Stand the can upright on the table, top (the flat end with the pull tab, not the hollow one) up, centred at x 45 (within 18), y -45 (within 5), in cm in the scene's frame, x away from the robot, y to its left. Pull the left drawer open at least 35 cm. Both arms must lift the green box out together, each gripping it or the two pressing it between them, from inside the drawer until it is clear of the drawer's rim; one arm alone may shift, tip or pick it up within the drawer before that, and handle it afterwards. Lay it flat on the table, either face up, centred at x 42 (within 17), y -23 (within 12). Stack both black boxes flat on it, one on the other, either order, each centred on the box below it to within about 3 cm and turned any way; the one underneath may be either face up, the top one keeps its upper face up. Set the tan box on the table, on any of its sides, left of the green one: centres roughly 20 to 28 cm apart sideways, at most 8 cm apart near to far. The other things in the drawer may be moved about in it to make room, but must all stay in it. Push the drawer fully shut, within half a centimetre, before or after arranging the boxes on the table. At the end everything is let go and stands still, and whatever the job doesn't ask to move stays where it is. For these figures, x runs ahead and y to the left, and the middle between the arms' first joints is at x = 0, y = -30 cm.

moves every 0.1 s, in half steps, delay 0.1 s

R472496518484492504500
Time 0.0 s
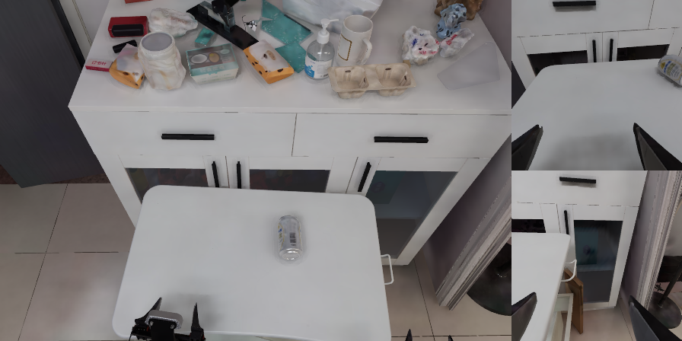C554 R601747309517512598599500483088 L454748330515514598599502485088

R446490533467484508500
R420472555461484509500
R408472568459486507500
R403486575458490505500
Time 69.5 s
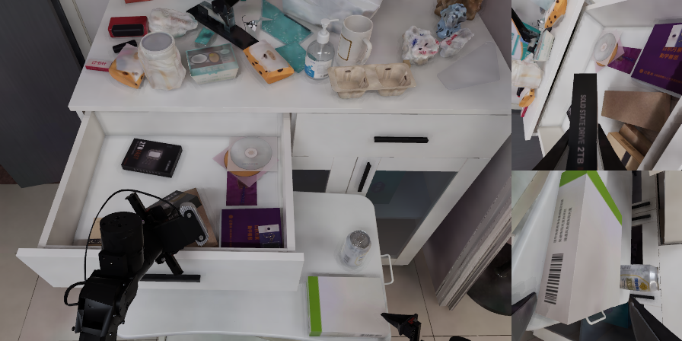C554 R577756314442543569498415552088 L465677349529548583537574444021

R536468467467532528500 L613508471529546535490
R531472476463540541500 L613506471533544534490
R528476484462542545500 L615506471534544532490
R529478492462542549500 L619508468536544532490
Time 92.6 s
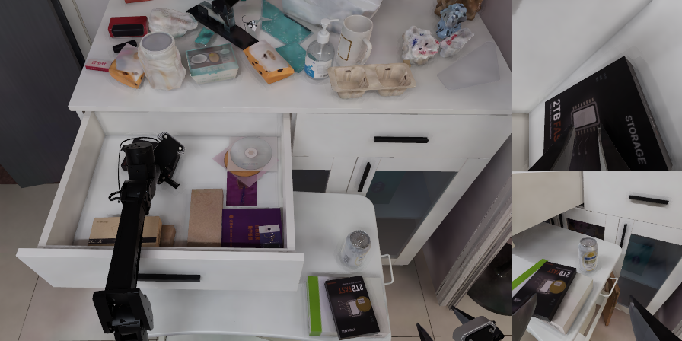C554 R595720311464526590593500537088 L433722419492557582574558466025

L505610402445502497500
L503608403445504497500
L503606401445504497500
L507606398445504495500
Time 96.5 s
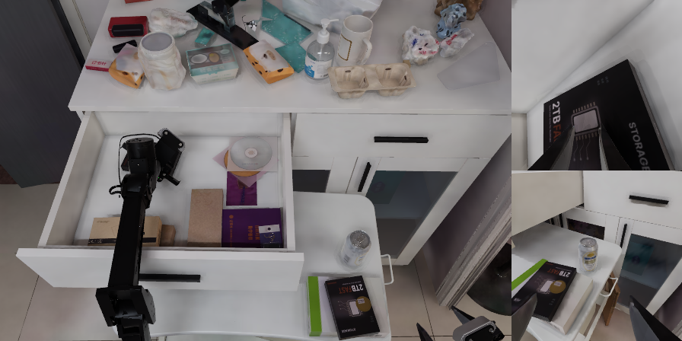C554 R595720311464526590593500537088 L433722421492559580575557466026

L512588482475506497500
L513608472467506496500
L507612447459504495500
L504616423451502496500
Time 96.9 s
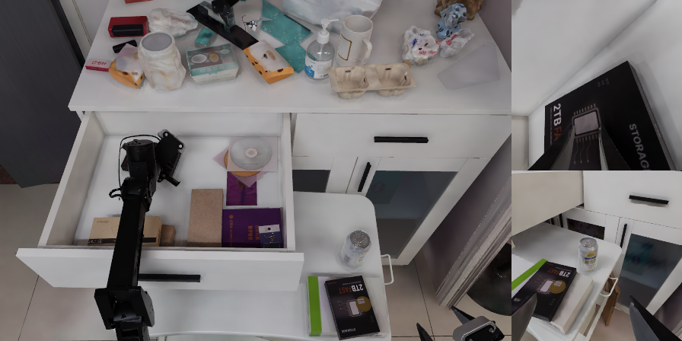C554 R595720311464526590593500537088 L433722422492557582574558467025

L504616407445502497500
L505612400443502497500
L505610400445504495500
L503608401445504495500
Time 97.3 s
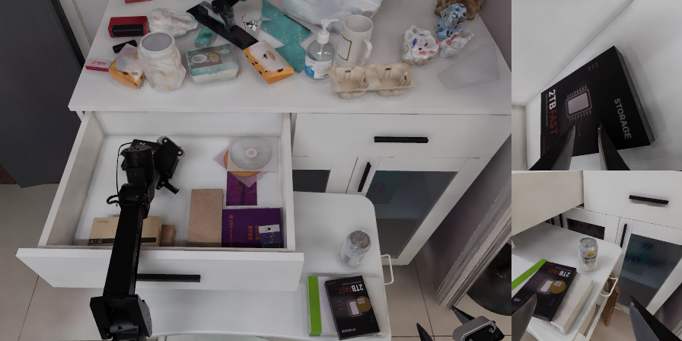C554 R595720311464526590593500537088 L433722415493560580574557464025

L500500500500500500500
L500500500500500500500
L497512508
L499512494
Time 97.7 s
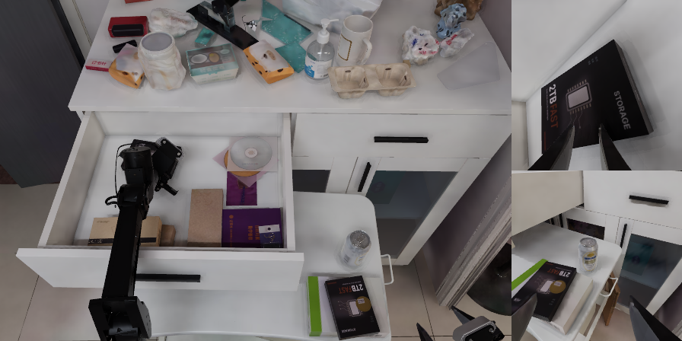C554 R595720311464526590593500537088 L432722414492560579574557464025

L501512494
L501512494
L503512494
L503514494
L501512494
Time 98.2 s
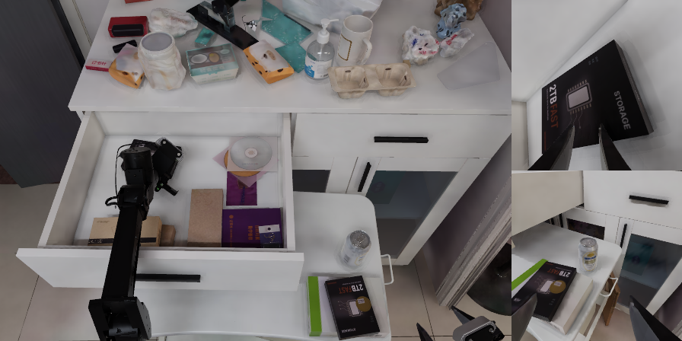C554 R595720311464526590593500537088 L432722414492560580574557465025

L501512494
L503512496
L503490496496500499474
L503466496496500499474
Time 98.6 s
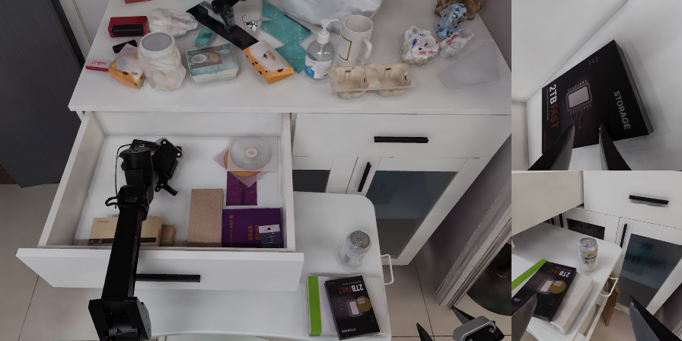C554 R595720311464526590593500537088 L432722413492561579574557464019

L524466499502484486488
L543480503507470475500
L565500504510460466500
L567502505513454462500
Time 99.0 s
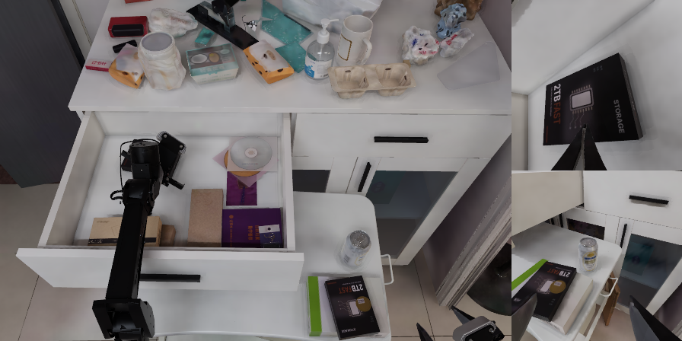C554 R595720311464526590593500537088 L435718413488561578581552472000

L563504506513448460500
L562506508515448460500
L555506505513454464500
L547504504510460468500
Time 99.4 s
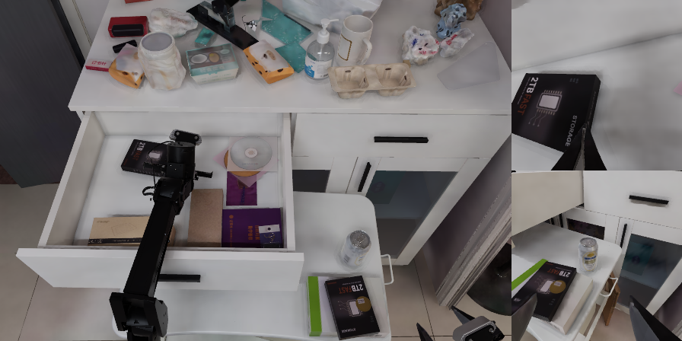C554 R595720311464526590593500537088 L450720414477559577595531505000

L522498501508474481500
L504500497503488492500
L498496500
hold
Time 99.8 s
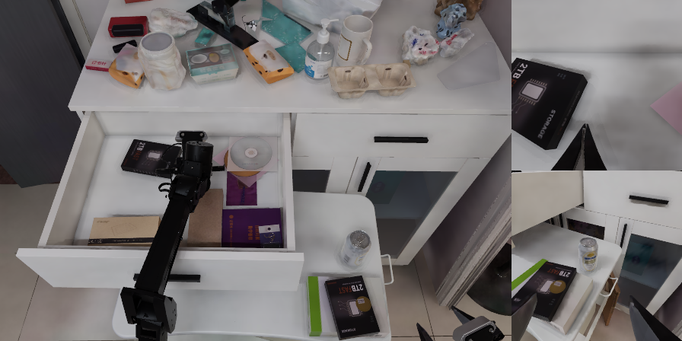C554 R595720311464526590593500537088 L455721414473560576596520519000

L498496502
hold
hold
hold
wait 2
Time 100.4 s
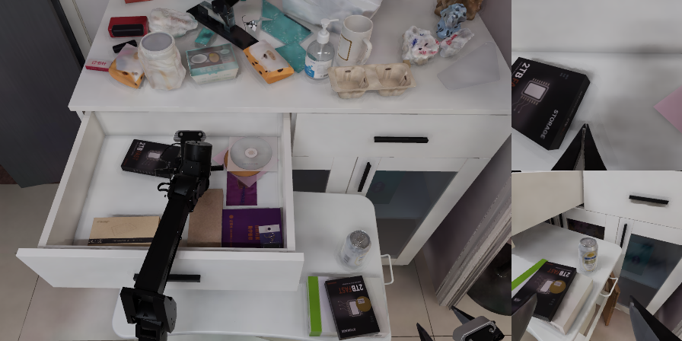C554 R595720311464526590593500537088 L454720414472560575596520519000

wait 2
L493492505503518510526
L487488508505536522526
L487484508506554528518
L485476508506560531500
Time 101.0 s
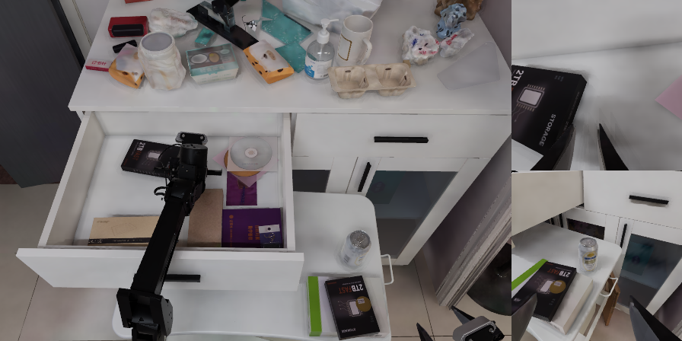C554 R595720311464526590593500537088 L453722415478558578596527506024

L489482508504564532500
L491490505502564534500
L496492501500566532500
L496490501500568532500
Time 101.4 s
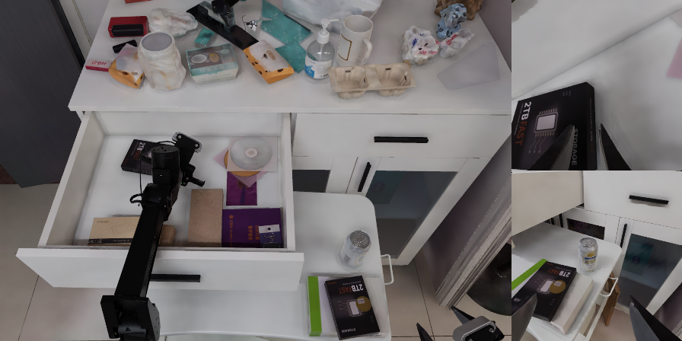C554 R595720311464526590593500537088 L448721416494556583588542477026

L496496499500560530500
L497510496497554527500
L501538494492534515500
L505550489491518505500
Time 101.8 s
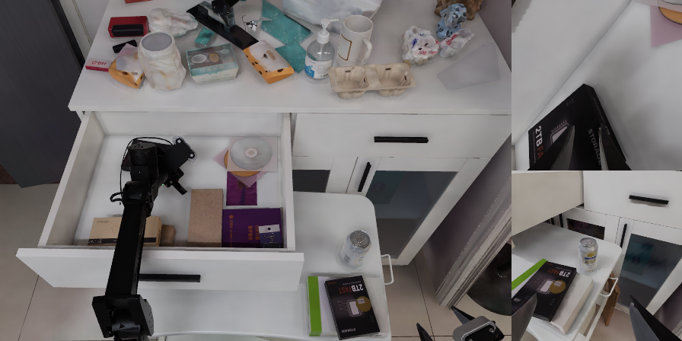C554 R595720311464526590593500537088 L444721416514558580564557448026

L507552491492508501500
L505548493492504501500
L500556486486502500500
L499578476476500499500
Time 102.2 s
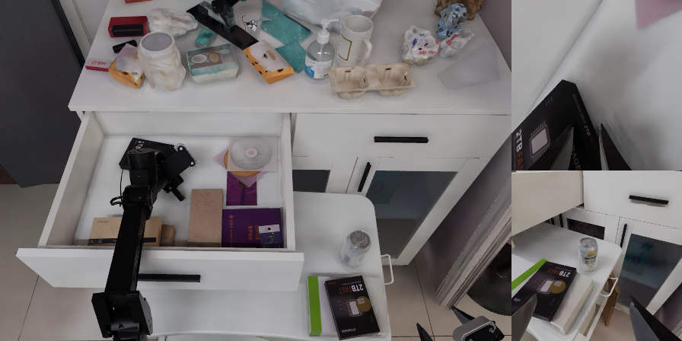C554 R595720311464526590593500537088 L445726416516559579560557444026

L475580451464490505500
L451584430457478508500
L451582416451476508500
L454580413450476506500
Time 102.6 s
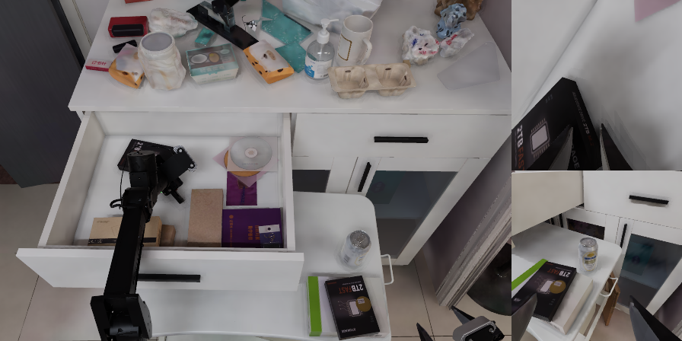C554 R595720311464526590593500537088 L443726413512561578561557445027

L458578413452476504500
L460574412454476504500
L460574412454476502500
L462570412454478502500
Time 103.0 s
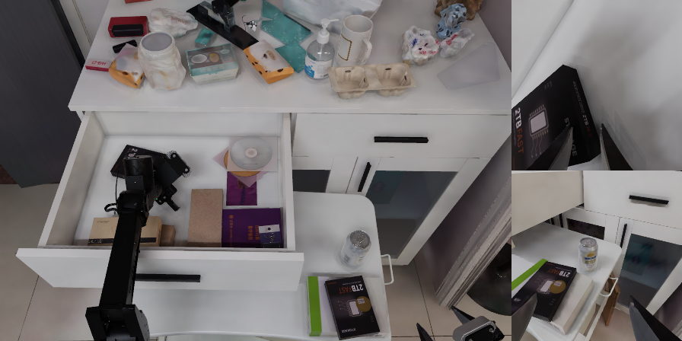C554 R595720311464526590593500537088 L439727406504568574565554447027

L470570427458484501500
L478570442464488501500
L503522479485500496500
L523474505505506491500
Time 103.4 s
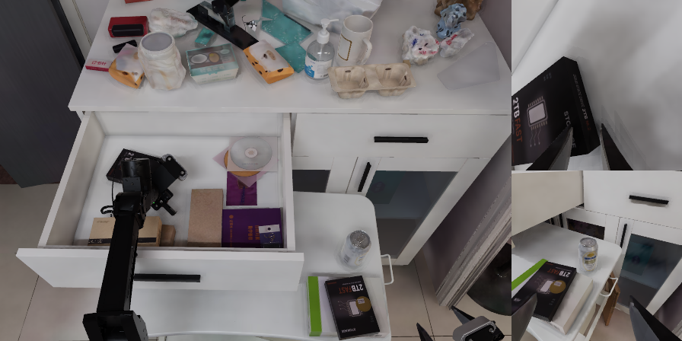C554 R595720311464526590593500537088 L436726400499572569568551448027

L528460516507502489473
L530446530508494487473
L530466530511472478487
L523494525513454472500
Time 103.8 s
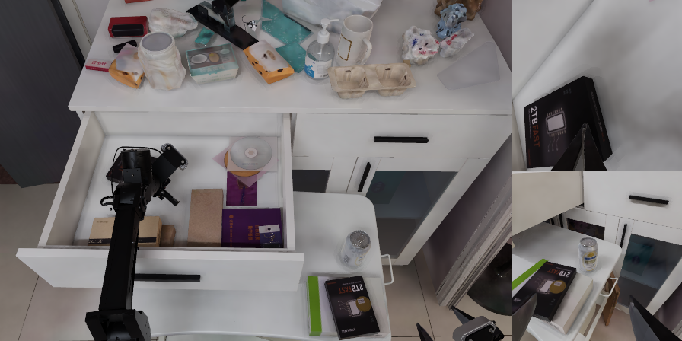C554 R595720311464526590593500537088 L438719404500569572573550453000

L518502530516444468500
L517498534520440465500
L517496534520438465500
L517494534520438465500
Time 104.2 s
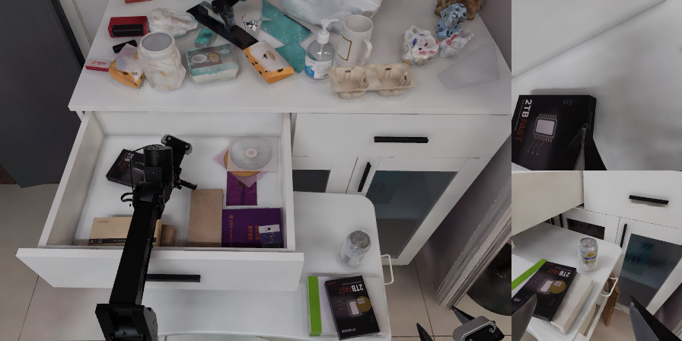C554 R595720311464526590593500537088 L442719409488564576590540481000

L512492529520446469500
L509496521517452474500
L503500510508472485500
L500502502501488494500
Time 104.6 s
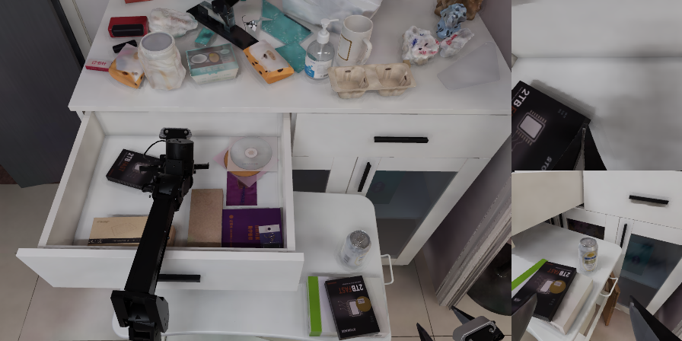C554 R595720311464526590593500537088 L445718415471558576596522520000

hold
hold
hold
hold
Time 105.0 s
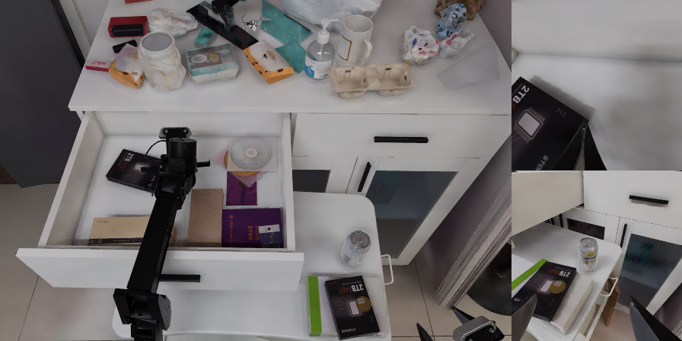C554 R595720311464526590593500537088 L445718415469559575595520523000

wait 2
L498518498501494494500
L496538499500488488500
L494542499500484486500
L494530501502484488500
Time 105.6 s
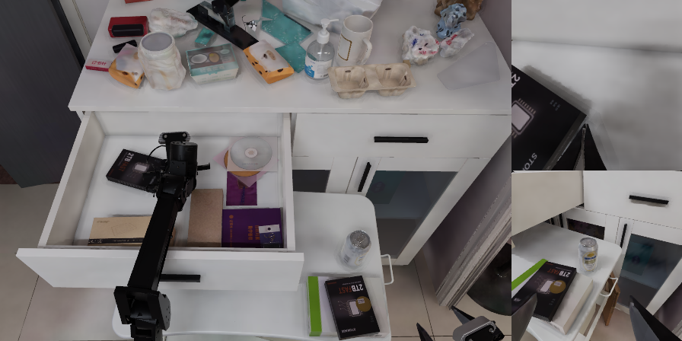C554 R595720311464526590593500537088 L445723415469561573595518526000

L480518503503488494500
L466510500502492500500
L456500500501494506500
L449492499501494510500
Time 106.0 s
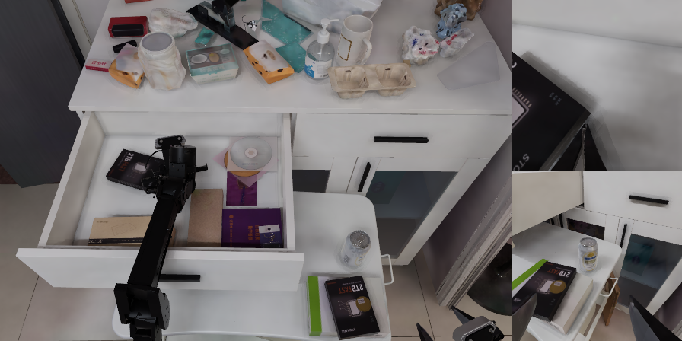C554 R595720311464526590593500537088 L441728415466562570593513534000

L447488497500494514500
L447488495496494517500
L447488493496494519500
L445490493496494519500
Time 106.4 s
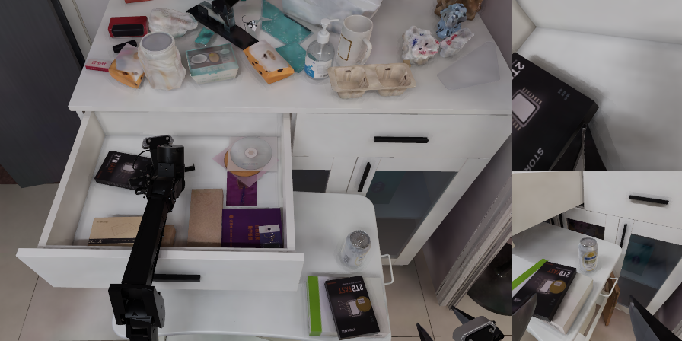C554 R595720311464526590593500537088 L431727414458560568590521537000

L445496495494494519500
L445492495494494519500
L459494495496496513500
L471496496499496508500
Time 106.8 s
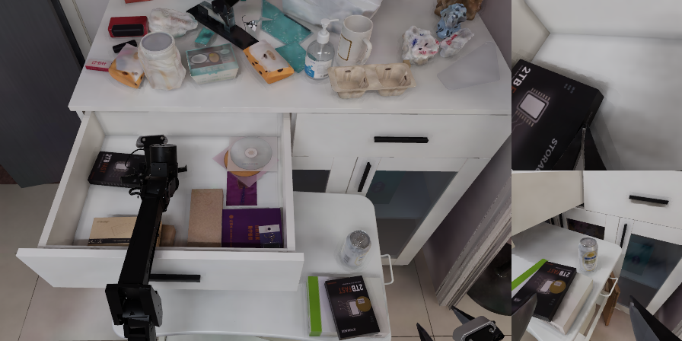C554 R595720311464526590593500537088 L427727414454559567589528536000

L499500492502494500500
L527502490503492492500
L525498491503494494500
L513492494
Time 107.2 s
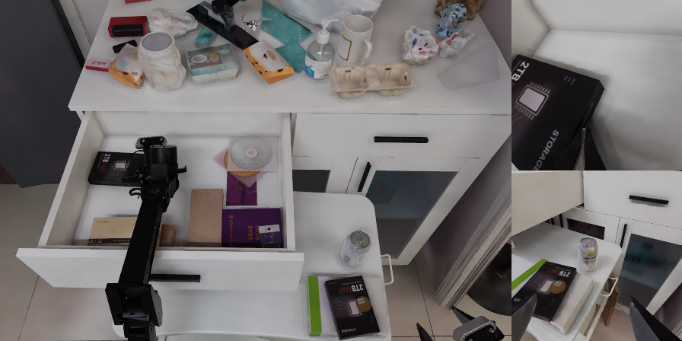C554 R595720311464526590593500537088 L426728414454559566588528538000

L502492498
L497490496
L499490496
L500492498
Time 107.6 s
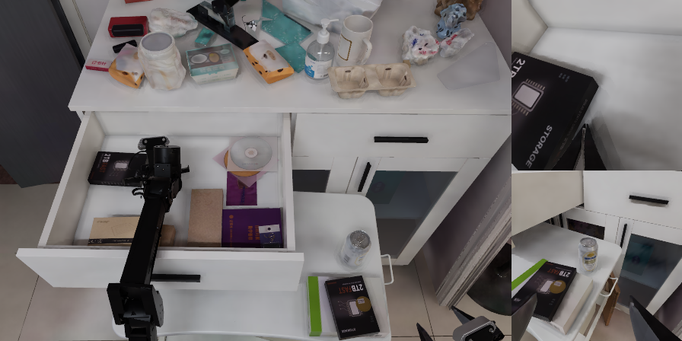C554 R595720311464526590593500537088 L428728414454560566589526538000

L500492498
L500490498
L500490498
L499492496
L501492496
L502490498
L500488498
L500488498
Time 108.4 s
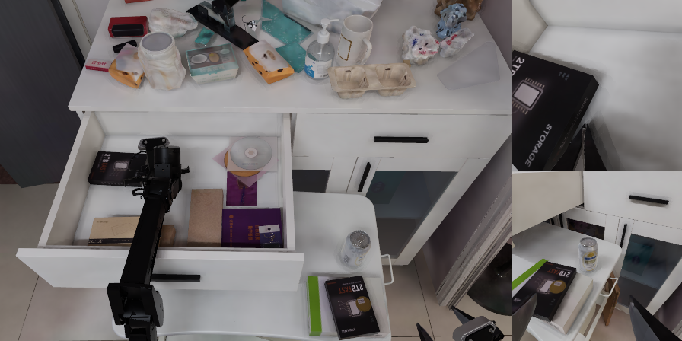C554 R595720311464526590593500537088 L428729413454560565588527538000

L496486497502504502500
L489484495503508504500
L479482493503498504500
L471484492504488501500
L462486487504478499500
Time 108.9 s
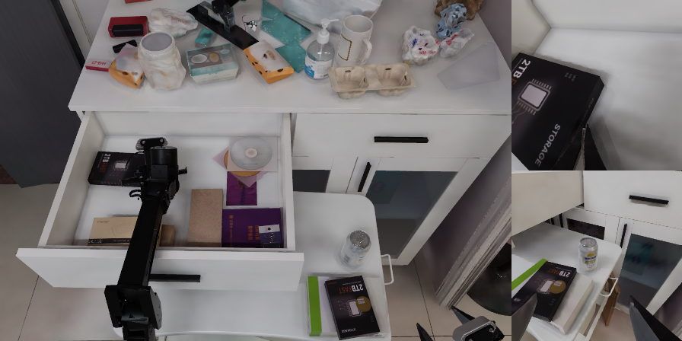C554 R595720311464526590593500537088 L426727413453559566588527538000

L456490484504472499500
L441488479503470508500
L426484473502470516500
L428466473506470517500
